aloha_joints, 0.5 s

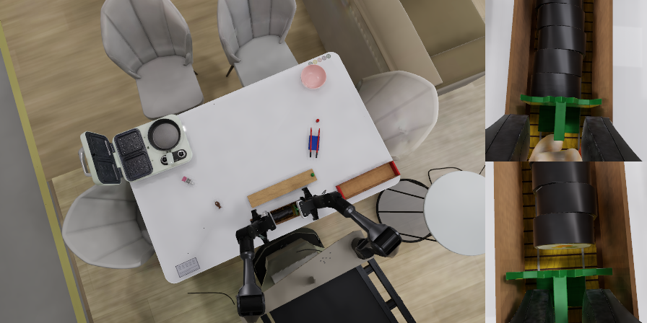R joints 18 95 -53 39 44 -94, 280 -105 54, 6 50 -87, 100 -8 2, 14. L joints -21 99 -64 -36 55 93, 290 77 93, -3 -49 -87, -100 6 0, 25. Camera 401 135 1497, 13 -5 -99, -42 -91 -1
[-0.360, 1.723, -1.110, -0.637, 0.968, 1.624, 0.30, 0.307, 1.655, -0.924, 0.676, 0.770, -1.647, 0.17]

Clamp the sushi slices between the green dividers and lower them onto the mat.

[-0.360, 1.723, -1.110, -0.637, 0.968, 1.624, 0.31, 0.318, 1.676, -0.931, 0.676, 0.781, -1.649, 0.17]
